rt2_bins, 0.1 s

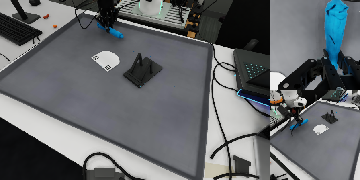R 383 -79 36, 0 1 -100, -96 26 0, 21. Camera 903 304 414, -52 -23 -83, -43 90 2

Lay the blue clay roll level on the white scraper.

0 138 134 130 128 127 127 254
